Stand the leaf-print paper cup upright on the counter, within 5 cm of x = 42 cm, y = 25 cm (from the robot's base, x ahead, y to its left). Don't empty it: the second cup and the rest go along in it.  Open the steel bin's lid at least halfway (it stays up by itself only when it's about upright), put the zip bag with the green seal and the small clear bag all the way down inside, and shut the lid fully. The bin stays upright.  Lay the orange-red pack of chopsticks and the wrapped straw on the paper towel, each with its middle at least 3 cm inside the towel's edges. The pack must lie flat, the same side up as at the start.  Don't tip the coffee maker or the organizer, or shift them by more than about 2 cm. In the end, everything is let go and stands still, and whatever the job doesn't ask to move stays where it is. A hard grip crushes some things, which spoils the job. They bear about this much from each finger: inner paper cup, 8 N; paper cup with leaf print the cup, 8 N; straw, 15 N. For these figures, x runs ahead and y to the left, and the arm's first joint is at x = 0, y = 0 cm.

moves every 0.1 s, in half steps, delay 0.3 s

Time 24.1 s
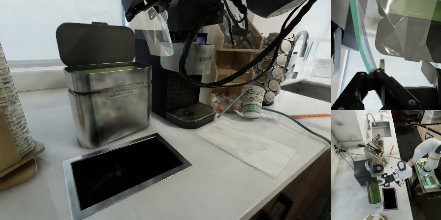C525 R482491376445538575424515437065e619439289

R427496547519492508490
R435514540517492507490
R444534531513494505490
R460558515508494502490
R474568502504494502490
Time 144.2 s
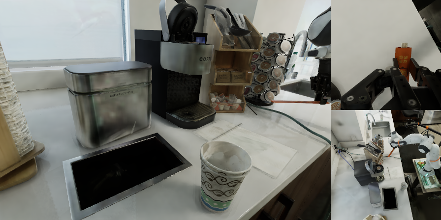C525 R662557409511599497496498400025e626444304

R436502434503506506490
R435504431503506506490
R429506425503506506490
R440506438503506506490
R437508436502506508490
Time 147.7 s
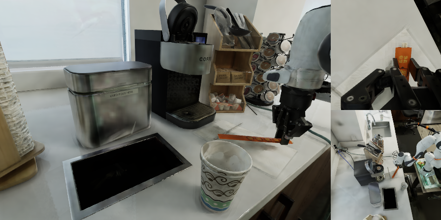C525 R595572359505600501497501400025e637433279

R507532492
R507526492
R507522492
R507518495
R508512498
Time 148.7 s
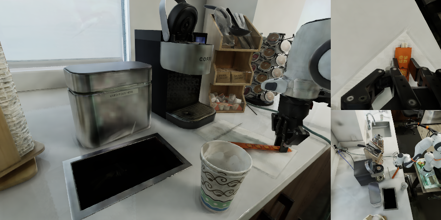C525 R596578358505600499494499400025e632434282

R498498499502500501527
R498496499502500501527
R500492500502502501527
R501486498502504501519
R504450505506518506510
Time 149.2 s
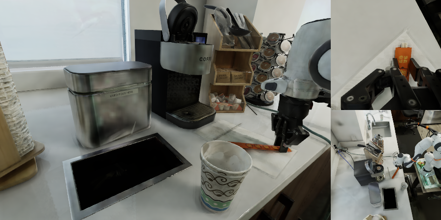C525 R595578359505600499494499400034e632434282

R509414509511532508500
R515398519514542512500
R520396522515548515500
R527414526514550517500
R528436529513550514500
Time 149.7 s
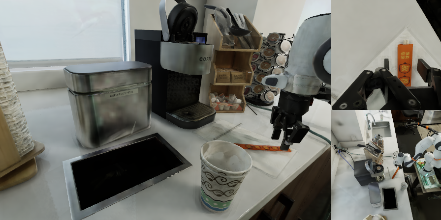C525 R595571362502600504484504401052e637433280

R527458535514550512500
R524472545514550512500
R522484553517552511500
R522490555517552511500
R522494560515552510500
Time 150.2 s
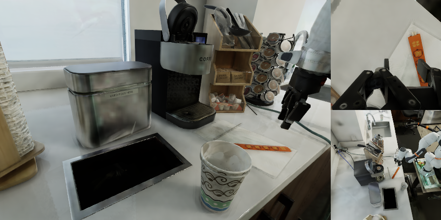C525 R598560370494599513455509411052e648432274

R523498562515552510500
R523502567515552510500
R522502569515552510500
R521502570513552509500
R519500574513552509500
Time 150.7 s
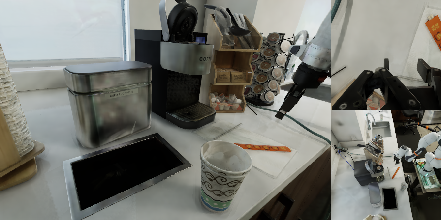C525 R602557380490596526429511431052e646432275

R517500578513552509500
R518500580515552510500
R518502580516552509500
R519502578514552508500
R519504578514550508500
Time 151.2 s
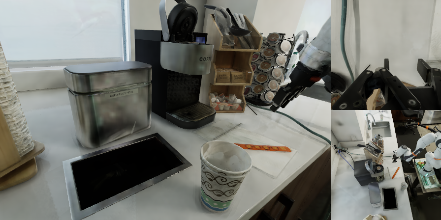C525 R605556391491592538410509457052e641433279

R519504578513550509500
R518512580513546509500
R518518580514544508500
R515534581512536504500
R513544577508530502500
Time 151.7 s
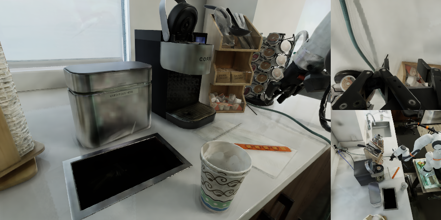C525 R608555403496588548401503487052e634435285

R504542564504520500500
R503544554503514499500
R499544545503508499500
R498540538
R496538532
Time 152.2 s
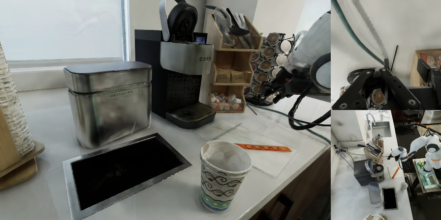C525 R610560413501585552400500503052e626439293

R496532528
R497530526
R497528523
R497528523
R498526521
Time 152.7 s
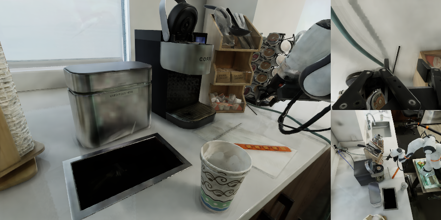C525 R610565417502585553400500504052e622442299

R497520519
R497516514
R498512512
R497512510
R497512510
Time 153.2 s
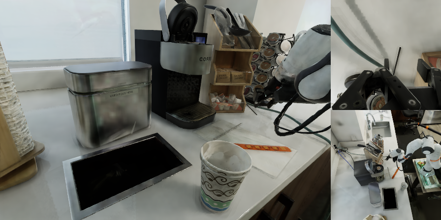C525 R610567419503584553400500505052e621444302

R498510508
R499508506
R500504504
hold
hold
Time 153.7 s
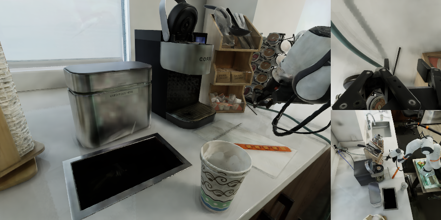C525 R610569420503585553400500505052e620445303

hold
R500498496
R500500496
R500500496
R500500496
R500500496
R500500496
R500500496
R500500496
R500500496
R500498496
R500498496
R499498497
R499498497
R499498497
R500512504500502500464
R501526512500504500464
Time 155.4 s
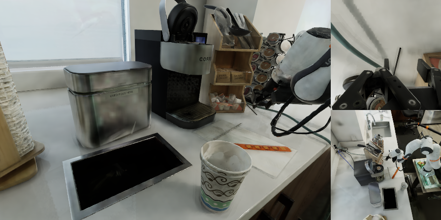C525 R610569421503585553400500505052e620445304

R501528514500504500467
R501536519500504500477
R497536526500502500486
R497534530
R499528531
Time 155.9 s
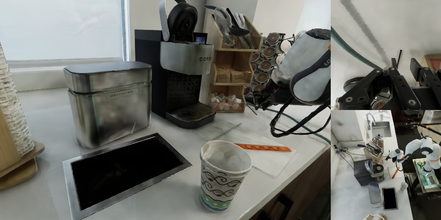C525 R610571420504585552400500506020e619446304

R503526533
R503524531
R501526532
R501528532
R500524530
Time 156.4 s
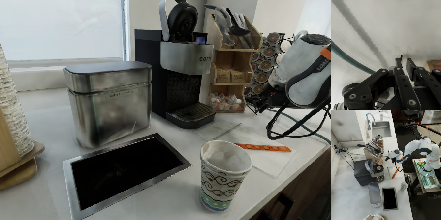C525 R610575422504586551400501507016e618448307

R499520527
R498514524
R499512522
R498510520
R500508513
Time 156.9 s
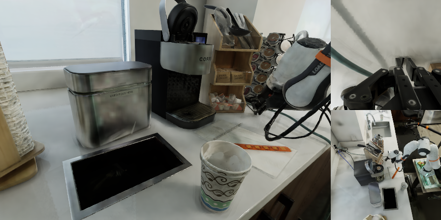C525 R610577423505586551400501508016e618450309

R501506507
R499506502
R499506497
R499506497
R500506496
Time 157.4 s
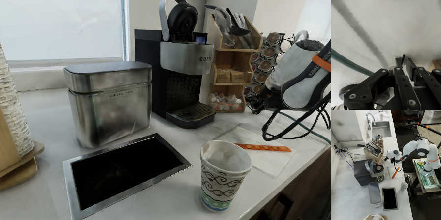C525 R610578426504585553400500507016e617451311

R500506496500500500484
R500506496500500500484
R502506496498500499488
R505506496
R505506496
R505506496
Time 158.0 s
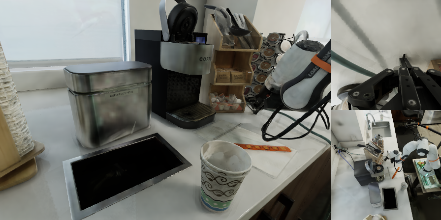C525 R609578426503585553400499507002e617452311

R505506496
R505506496
R506506494
R505506496
R506506494
R506506494
R506506494
R506506494
R506506494
R505506496
R505506496
R505506496
R506506494
R505504471
R503504447
R501500423
R498498403
R496482389
R495466383495504502498
R494432385495504504498
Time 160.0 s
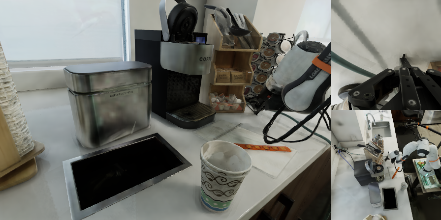C525 R609578423504584554400501506002e615450308

R491404395496504507498
R489410415497502510498
R486420417490502510498
R485446422485502510498
R484452428485500508498
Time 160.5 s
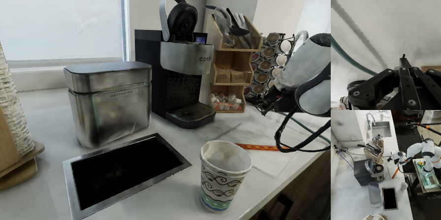C525 R609568411508582556400505506002e611444295

R481462430484498509498
R483480439484498509498
R480492439482498508498
R479500438478496506498
R479504443478494506498
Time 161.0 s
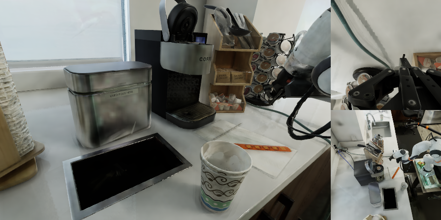C525 R608555404508583555400506506002e616437281

R471496436471492503498
R473502440474492502498
R459488428465486497498
R451470419460480490498
R441452411453476486498
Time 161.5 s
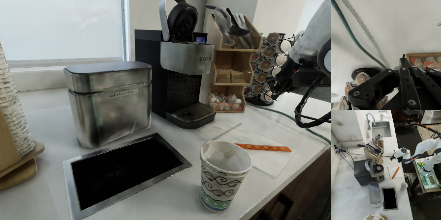C525 R604549396505588548400505503002e621434271

R434440408449476484498
R435436406448474483498
R437438407448474483498
R439440408447476485498
R439444408446476487498
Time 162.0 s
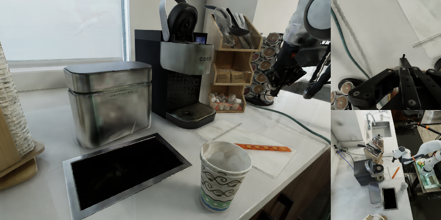C525 R592540382509596526402512487002e620433261

R440452413449478489498
R439460419451480489498
R448472431456484492498
R451478435458484493498
R456480438459484492498
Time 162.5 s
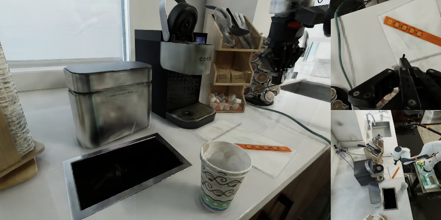C525 R580527366518598503407518469002e619434259

R461480442462486491498
R459480441463486489498
R457478440463488489498
R457480440464492487498
R454482439465492490498
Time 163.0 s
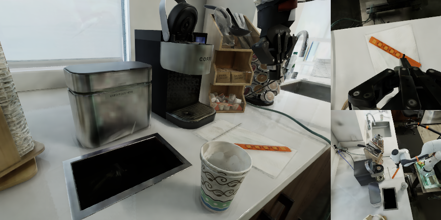C525 R569522352524596486412515455002e621434266

R452486438465494490498
R449488434465492490498
R466496454473496492498
R462500452473496490498
R462504448474496488498
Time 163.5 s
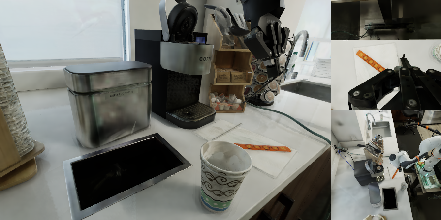C525 R560517339531591473418512445002e625434279

R456502435471494487498
R462506448477496488498
R461506447476496485498
R461508447476494485498
R457508440475494484498
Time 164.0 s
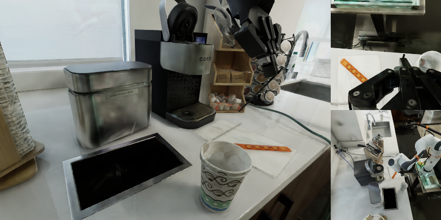C525 R551515327535586464421506439002e626439293

R464512453479494484498
R467514460482496483498
R474514468483496484498
R479514472484498483498
R482516479486498483498e464560567
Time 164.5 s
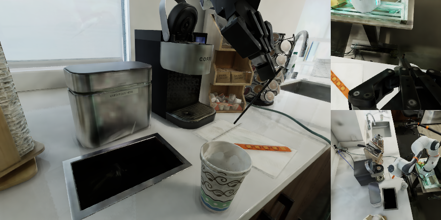C525 R542514315540581457425501434002e623444303

R484516483488498484498e466560563
R488518489490498485498
R490516490491500486498
R493516492494500485498
R494514490494500485498
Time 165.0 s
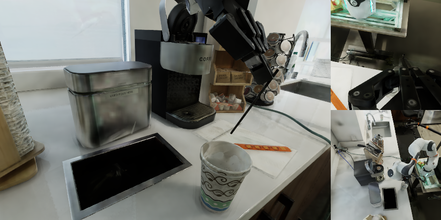C525 R537513309543577452427498432002e618449309

R494514490494498485498e475552546
R498516492496498486498e477552547
R499518497498500487498
R504520502498500487498
R506520506498502487498
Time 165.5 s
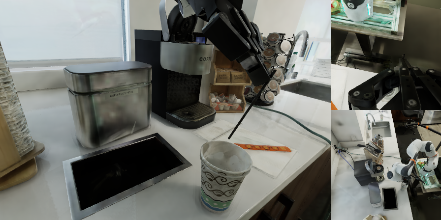C525 R535513306544575451428497431002e616452312

R508518507498502487498
R508516507500502487498
R504516505499500488498
R500514500499500493498
R498508499
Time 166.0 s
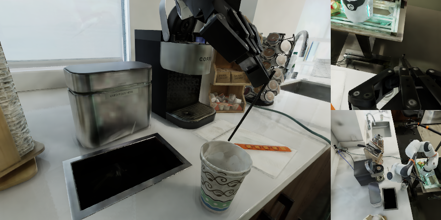C525 R535513307546573450428498431002e615455315

hold
hold
R502496501
R502496501
hold
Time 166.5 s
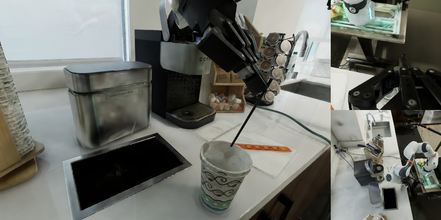C525 R535516307548571449428500431002e614459317

hold
hold
hold
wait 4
R504502500
R504504500
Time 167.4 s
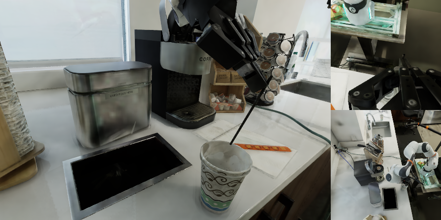C525 R535515307548572450428500431002e614458317

R504504500
R504504500
R502504501
hold
hold
hold
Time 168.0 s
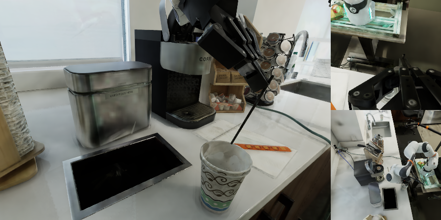C525 R535515307548572450428501431002e614458317

hold
hold
R498516499
R498532499
R496546498
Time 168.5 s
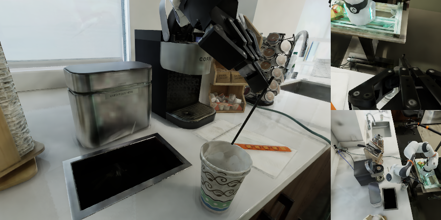C525 R536515307549572450428501431002e614458317

R496554498
R496558500e507526529
R496560500e507532533
R491560500
R487558495
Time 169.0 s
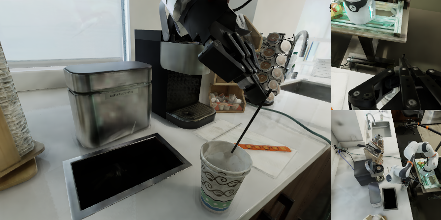C525 R536521307549571450428501431002e615458318

R486542492495502504498
R486540492495502504498
R485536494
R485536494e503542536
R485530494e502542535
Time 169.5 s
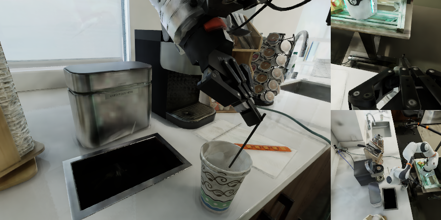C525 R537529307550572451428502430002e615460320

R483528493
R482524490495504504498
R482524490496504503498
R482524490
R481524490
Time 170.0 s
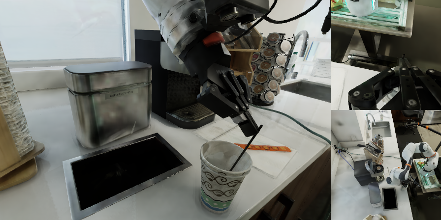C525 R538534308550572451429502430002e616463322

R481520490
R481516490498506504498e503538529
R482512490499506502498e503536529
R482510490498506504498
R481506490498506504498
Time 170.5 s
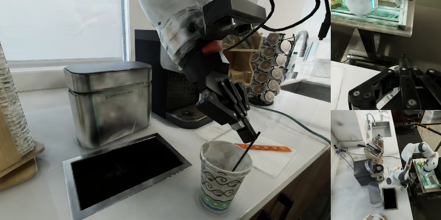C525 R538537308550571451429501429002e616464323

R482506490498506504498
R484504491
R490506493
R493506496
R496504498
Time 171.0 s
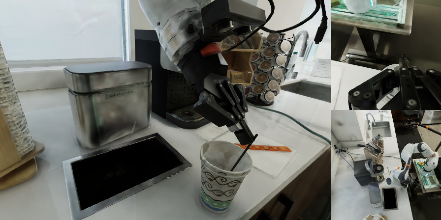C525 R537538307549572451428501430002e616466325

hold
hold
R499496502
R501494503
R500496504
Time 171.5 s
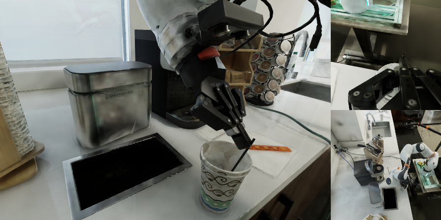C525 R536539306548571449427499431002e617469327

R500496504
R502498505
R503498504
hold
hold
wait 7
